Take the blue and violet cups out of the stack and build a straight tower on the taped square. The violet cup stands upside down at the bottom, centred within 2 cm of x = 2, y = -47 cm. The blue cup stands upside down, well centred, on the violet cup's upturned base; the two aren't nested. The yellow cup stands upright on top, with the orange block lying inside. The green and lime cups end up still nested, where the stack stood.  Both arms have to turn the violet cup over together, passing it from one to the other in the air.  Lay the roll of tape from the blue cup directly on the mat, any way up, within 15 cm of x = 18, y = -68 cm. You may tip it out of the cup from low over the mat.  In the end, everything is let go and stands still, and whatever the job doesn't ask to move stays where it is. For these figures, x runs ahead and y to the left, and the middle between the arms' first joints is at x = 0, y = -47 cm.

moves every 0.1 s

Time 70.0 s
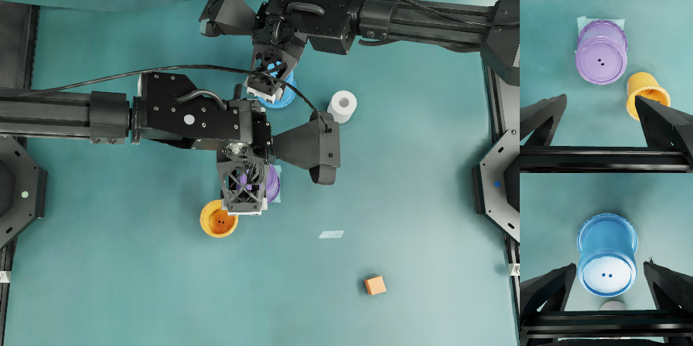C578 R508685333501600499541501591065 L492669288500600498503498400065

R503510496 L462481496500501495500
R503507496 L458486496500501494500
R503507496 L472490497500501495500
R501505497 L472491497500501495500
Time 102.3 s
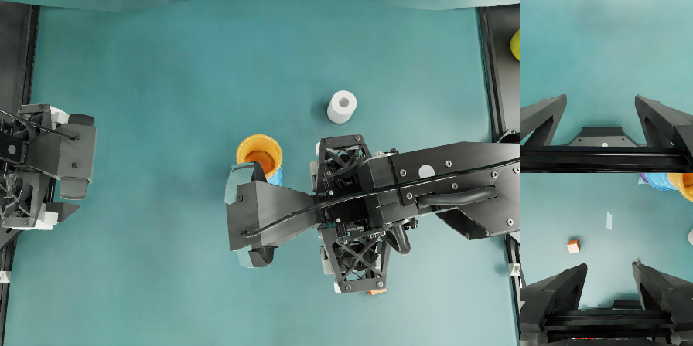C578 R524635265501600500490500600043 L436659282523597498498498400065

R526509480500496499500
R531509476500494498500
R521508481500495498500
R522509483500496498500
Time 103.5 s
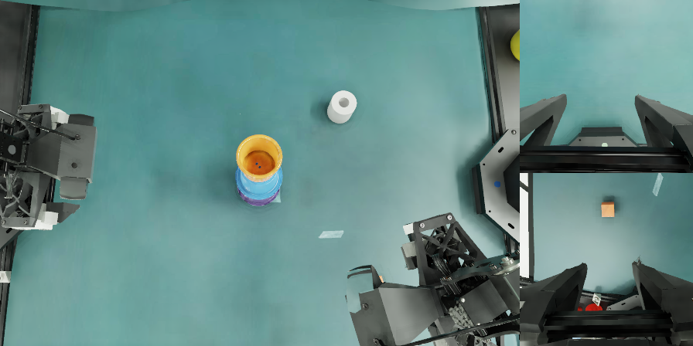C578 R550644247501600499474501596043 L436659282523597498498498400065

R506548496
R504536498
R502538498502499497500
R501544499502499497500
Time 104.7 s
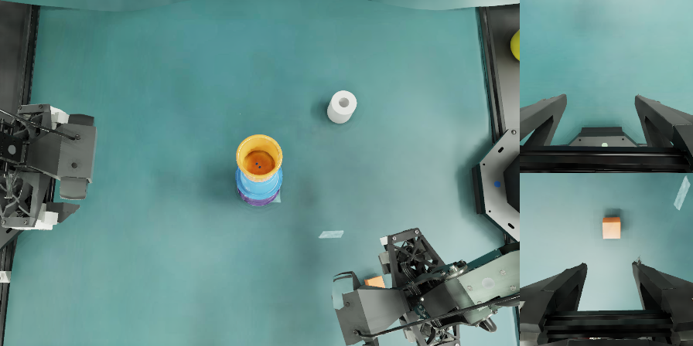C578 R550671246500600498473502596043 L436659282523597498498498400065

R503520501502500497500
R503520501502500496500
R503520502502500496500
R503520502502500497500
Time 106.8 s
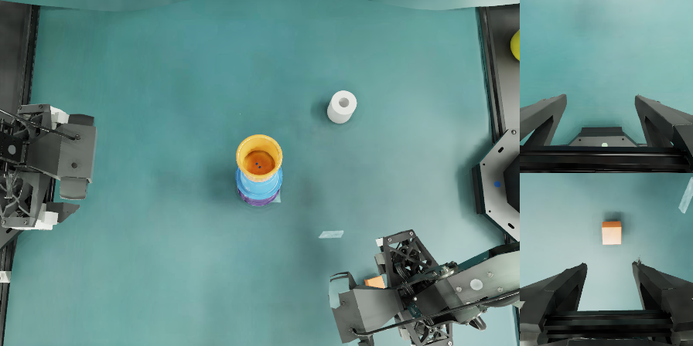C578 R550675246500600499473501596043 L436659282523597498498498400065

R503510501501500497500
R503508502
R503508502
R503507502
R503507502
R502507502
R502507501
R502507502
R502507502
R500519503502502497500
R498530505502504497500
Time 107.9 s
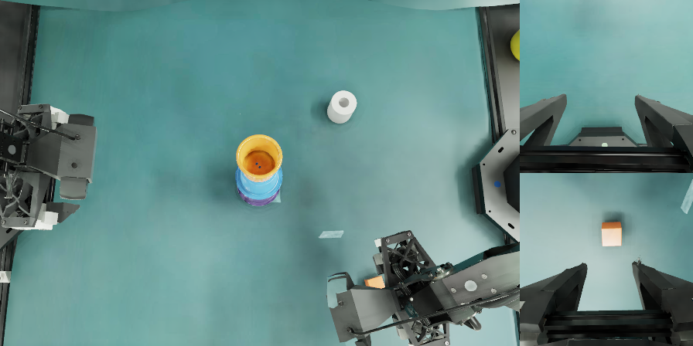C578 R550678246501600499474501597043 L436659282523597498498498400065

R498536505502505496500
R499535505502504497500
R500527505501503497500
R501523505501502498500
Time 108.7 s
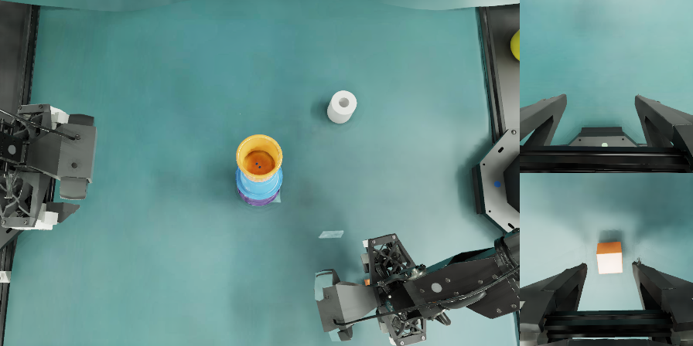C578 R549691246502600500478501598043 L436659282523597498498498400065

R504516504
R503515504
R503512504
R504509504
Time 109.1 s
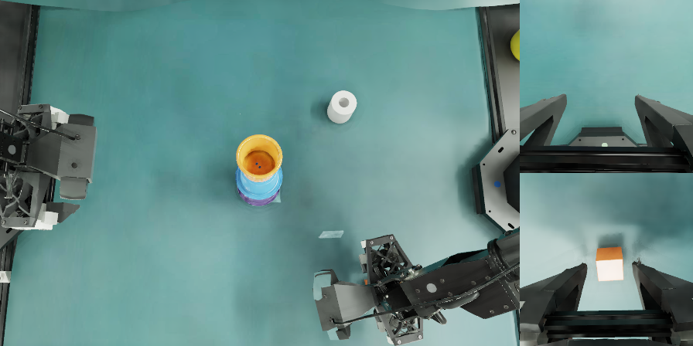C578 R549694246502600500478501598043 L436659282523597498498498400065

R502504502501500498500
R502501501500500499500
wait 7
R501501501
hold
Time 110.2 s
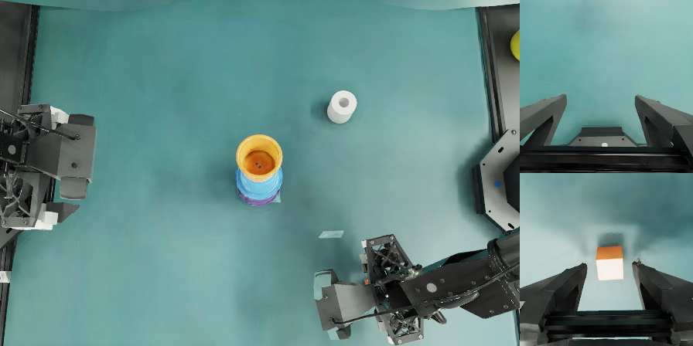C578 R549694246503600500478501598043 L436659282523597498498498400065

R500501501500500500469
R501501500500500500469
R501501500500500500481
R501501500500500500489
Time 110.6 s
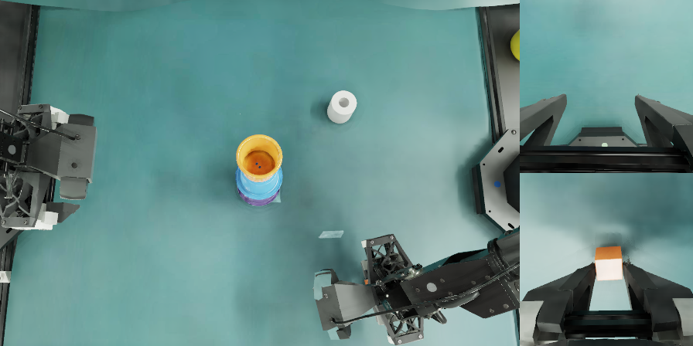C578 R549694246503600500478501598024 L436659282523597498498498400065

R501501500500500500489
R500500500500500500489
R501477500
R501453500
R498436499
R496431498
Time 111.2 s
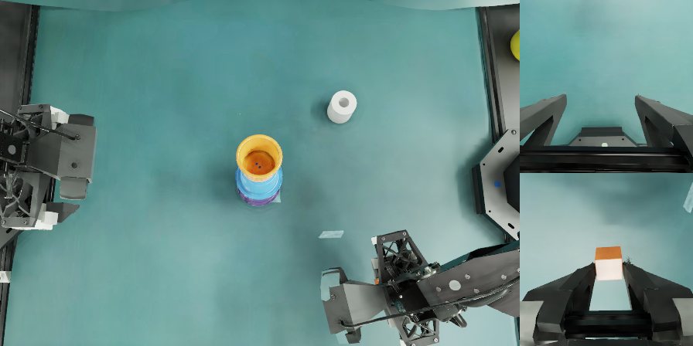C578 R550679247504600500478501598024 L436659282523597498498498400065

R497430499
R497430498
R497430499
R497430499
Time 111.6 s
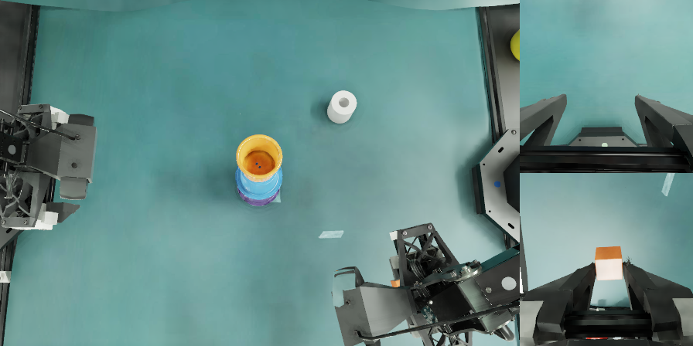C578 R550655246504600500478501598024 L436659282523597498498498400065

R494430502
R491430504500501501490
R482448513500503501490
R475466520500504501490
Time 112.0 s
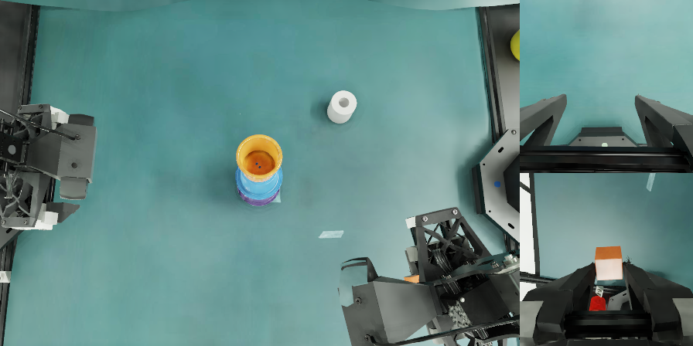C578 R547635249503600500479501598024 L436659282523597498498498400065

R470478526500505500490
R478488518500504500490
R477493518500504500490
R473496519500503500490
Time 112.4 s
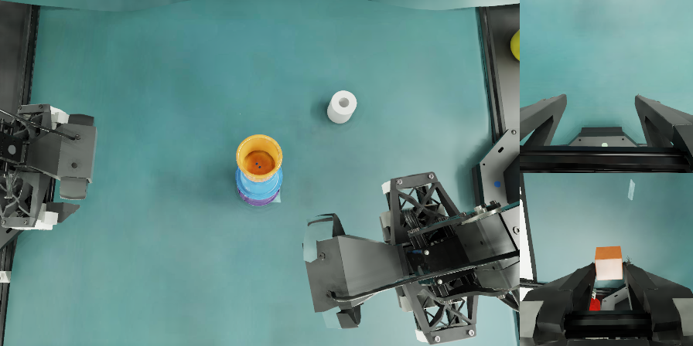C578 R539631256503600500484501599024 L436659282523597498498498400065

R467497526500505500490
R475497520500504500490
R475497520500504500490
R472496521500504501490
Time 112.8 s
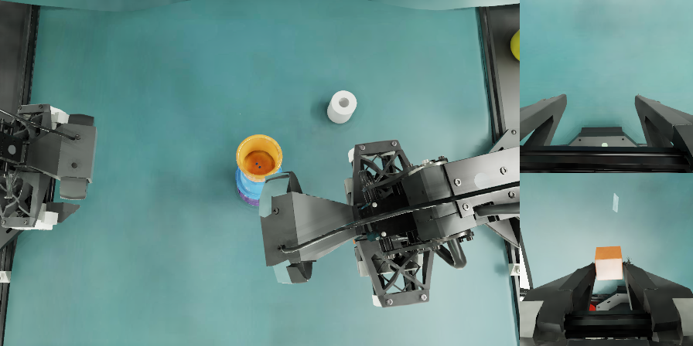C578 R530630264504600499489501599024 L436659282523597498498498400065

R467496526500505501490
R475497521500504501490
R475497521500504500490
R472495522500504501490
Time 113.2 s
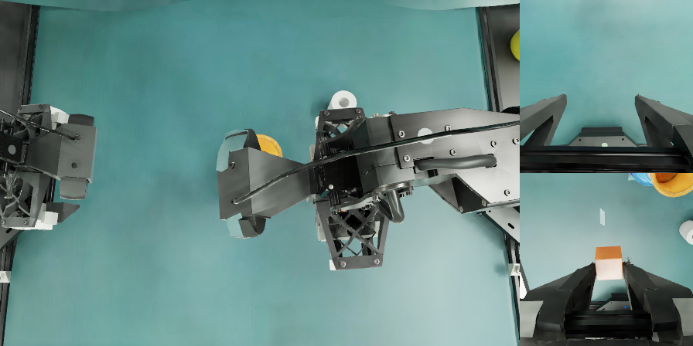C578 R521630271503600499494501600024 L436659282523597498498498400066

R468496526500505500490
R476496521500504501490
R476496521500504501490
R475495520500503501490
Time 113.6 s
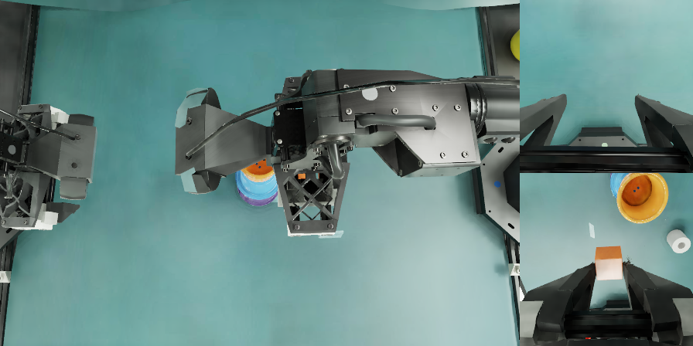C578 R512629279503600499499501600024 L436659282523597498498498400066

R474495521500503501490
R478495520500504501490
R484496514
R489501509
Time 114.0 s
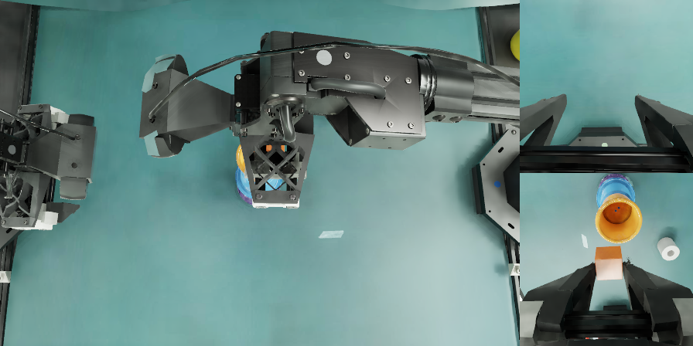C578 R505629285504600499503501600024 L436659282523597498498498400066

R491504506
R492506504
R493505504500501502490
R494504504
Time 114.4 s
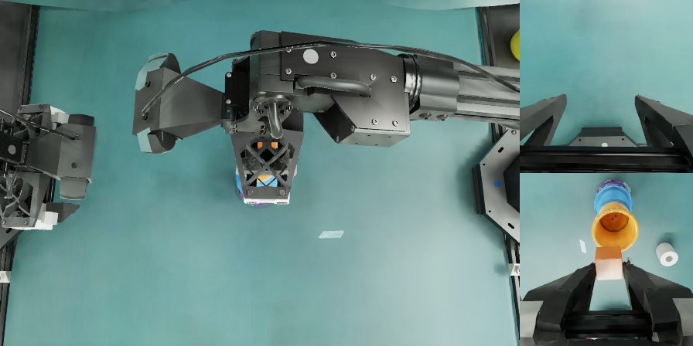C578 R503631286503600499503501600024 L436659282523597498498498400066

R495505505
R495507504
R495507505501501500490
R497505502
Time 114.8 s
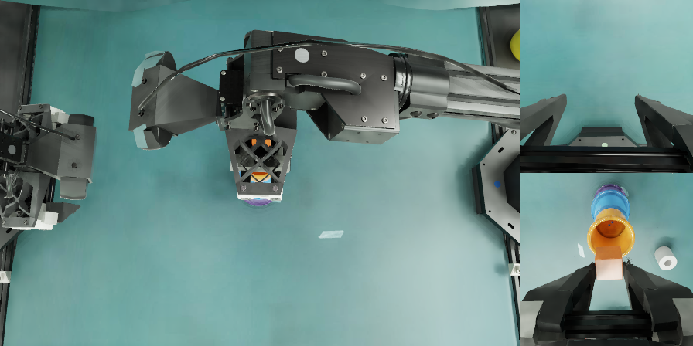C578 R501633288503600499504501600024 L436659282523597498498498400066

R499501501
hold
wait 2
R500508501500501501490
R500515502500500502490
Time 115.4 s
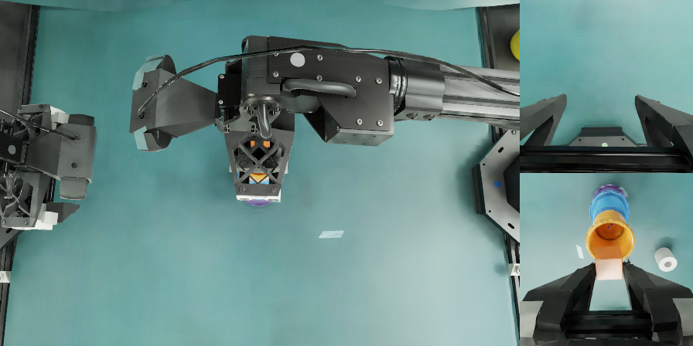C578 R501636288503600499504501600024 L436659282523597498498498400066

R500516502
R500511501500500503490
R500503500
R501502500
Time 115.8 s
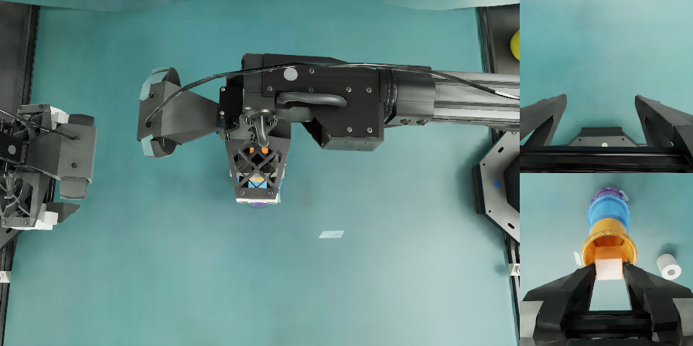C578 R501643288503600499504501600024 L436659282523597498498498400066

R501502500
hold
R501498500
R501499500
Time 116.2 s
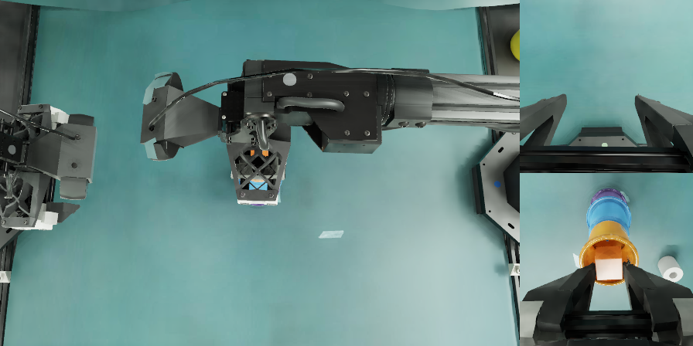C578 R501646288503600499504501600024 L436659282523597498498498400066

R500500501
R500497501
R500494500
R501493500
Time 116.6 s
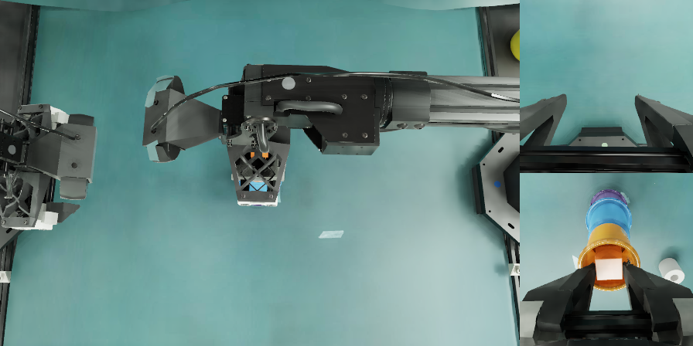C578 R501648288503600499504501600024 L436659282523597498498498400066

R501495500
R500497500500500501490
R500496501
R500495500
R500495501
R499495501
R499495501
R499495501
R499495501
R499496501
R499495501
R499495501
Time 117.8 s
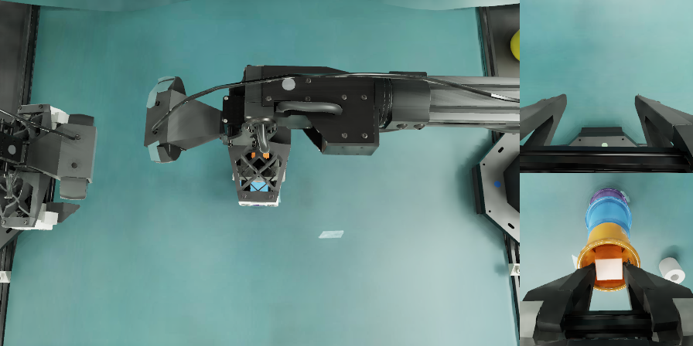C578 R501648288503600499504501600024 L436659282523597498498498400066

R499496501
R499495500
R499495500
R499495501
R499495500
R499495500
R499495500
R499495500
R499495500
R499496500
R499496500
R500497500
R499497500
R499497500
R500497500
R500497500
R500497500500500501514
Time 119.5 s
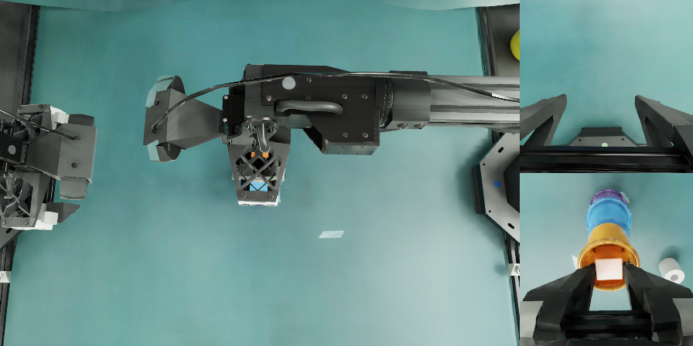C578 R501648288503600499504501600025 L436659282523597498498498400066

R500497500500500501505
R500497500
R500498501
R500498500
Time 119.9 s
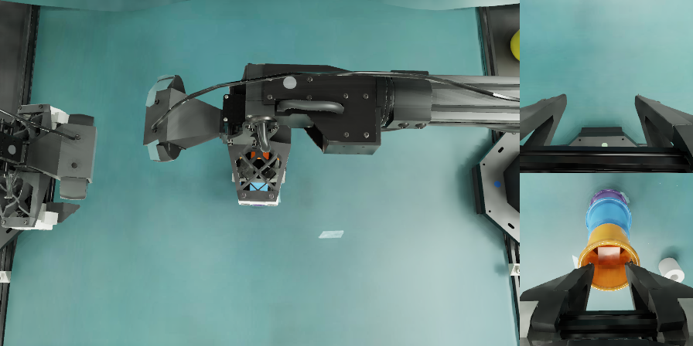C578 R501647288503600499504501600029 L436659282523597498498498400066

hold
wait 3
R500492500
R500484500
R507471500500500501509
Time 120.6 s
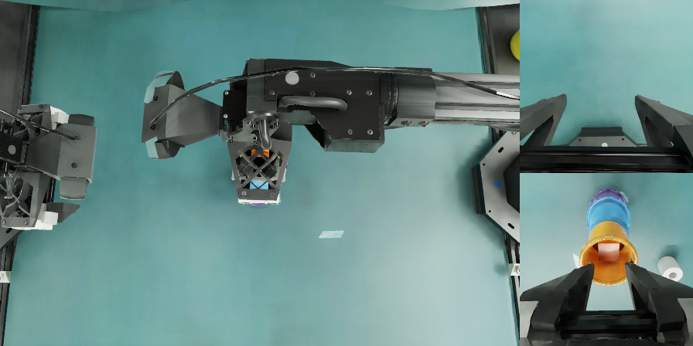C578 R502644288502600499504501600030 L436659282523597498498498400066

R514461500500500502509
R526472499500500504511
R535488498500500505506
R536502497500499504500
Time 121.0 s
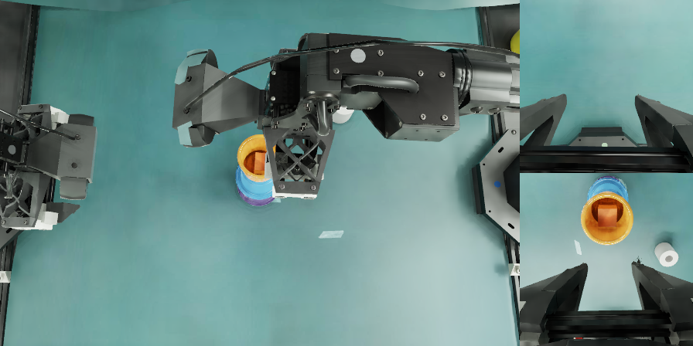C578 R511634288496600499504501600042 L436659282523597498498498400066

R537508497500499503507
R539511496500499503507
R537511497500499503500
R537511497500499504518
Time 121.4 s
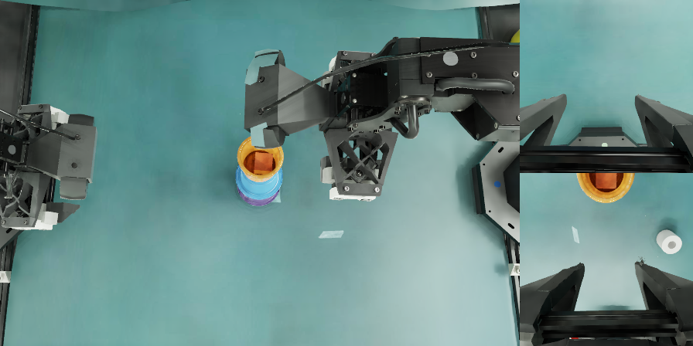C578 R524635288489599499503501600052 L436659282523597498498498400066

R539513496500499503517
R537513496500499502510
R537513496500499502500
R536514496500499502500
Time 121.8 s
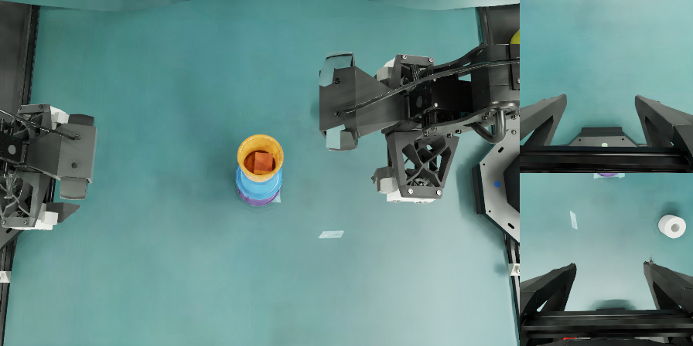C578 R538636288482598499503501600065 L436659282523597498498498400066

R533514496500499502500
R522514496
R518514496500499499500
R516514496500499499500
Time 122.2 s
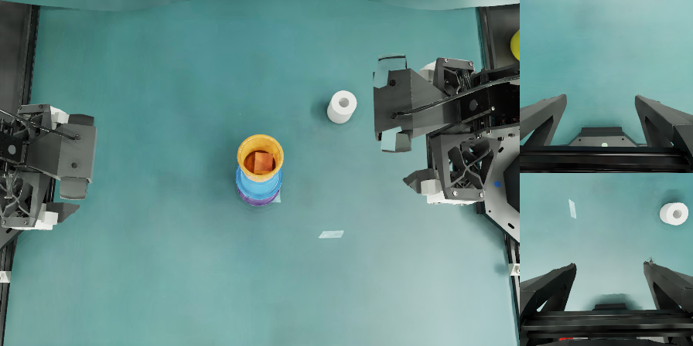C578 R546637287477597499502501600065 L436659282523597498498498400066

R516513496
R513512496500499498500
R511513497
R509513497500499497500
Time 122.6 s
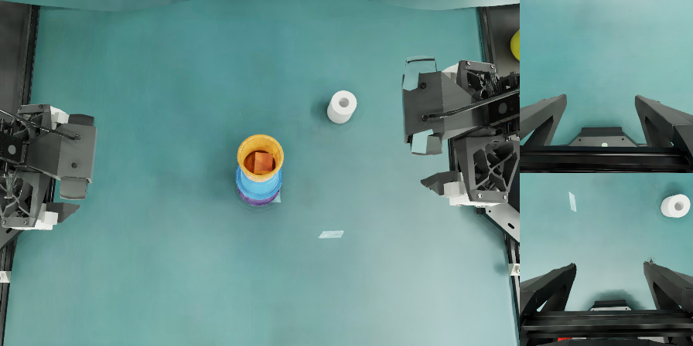C578 R551638287475597499502501600065 L436659282523597498498498400066

R507513497
R507512497500499497500
R507512497
R506512498500499497500
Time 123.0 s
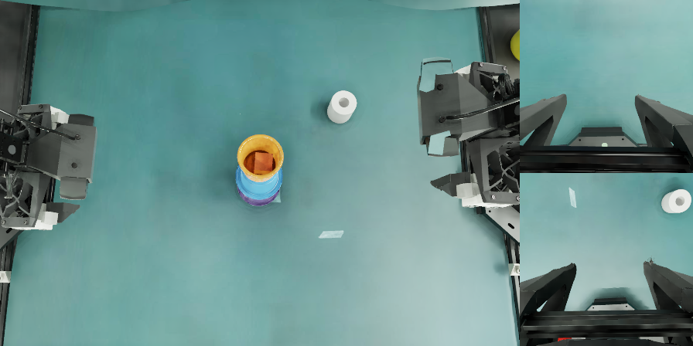C578 R554638287473596499502501600065 L436659282523597498498498400066

R502511497499499497500
R500512498500499496500
R499512498500499496500
R499512498500499495500
R499511498500499496500
R499511498500499495500
R499511498500499495500
R499511498500500495500
R498511498500499496500
R499511499500499495500
R499511498499499495500
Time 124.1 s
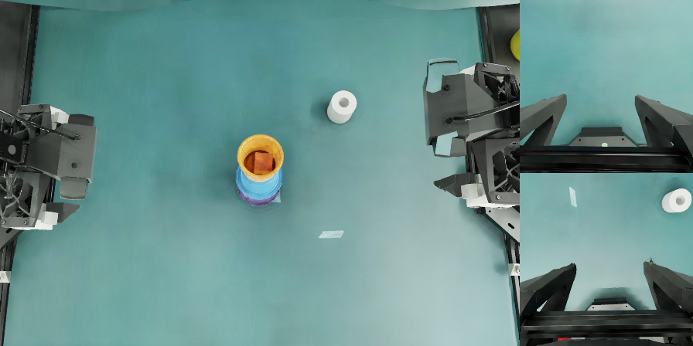C578 R555638287473596499501501600065 L436659282523597498498498400066

R499511498500500495500
R498511499500500496500
R498511499500500496500
R498511498500500496500
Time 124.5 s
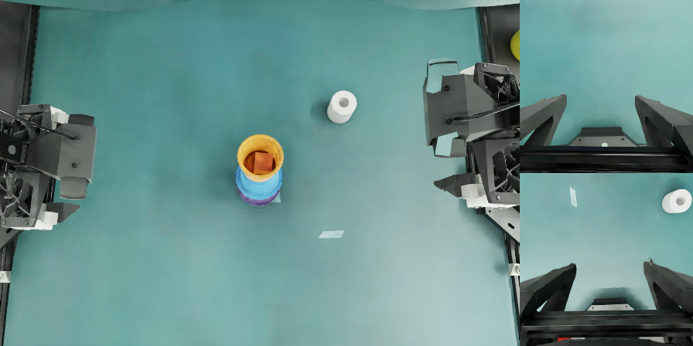C578 R555638287472596499501501600065 L436659282523597498498498400066

R499512498500500495500
R499511498500500495500
R499511498499500495500
R499511498499500495500
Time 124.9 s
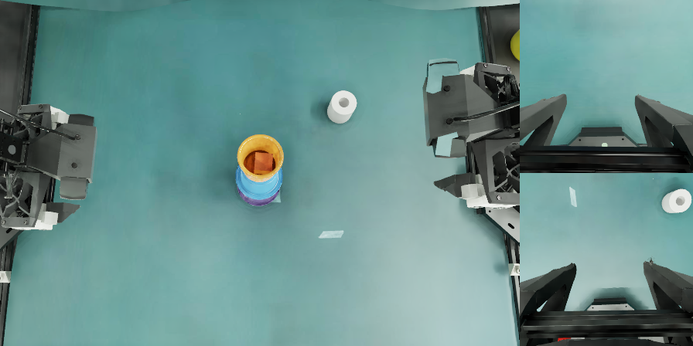C578 R555638287473596499501501600065 L436659282523597498498498400066

R499511499500500495500
R499511499500500495500
R499511499500500495500
R498511499500500496500
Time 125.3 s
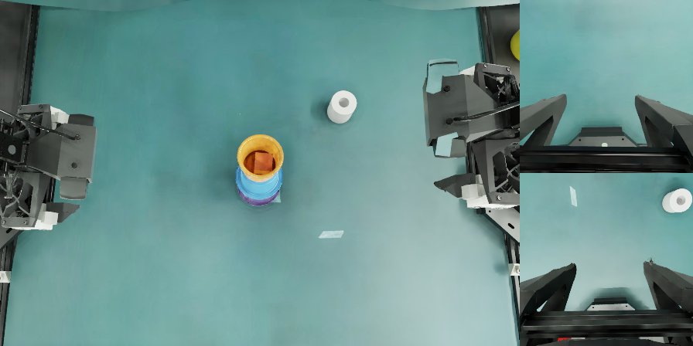C578 R555638287473596499501501600065 L436659282523597498498498400066

R499511499500500495500
R499512499500500495500
R499511499500500495500
R498511499500500496500
R499511499500500495500
R499511499500500495500
R499512499500500495500
R498511499500500496500
R499511499500500495500
R498511499500500496500
R499511499500500495500
R499511498500500495500
done
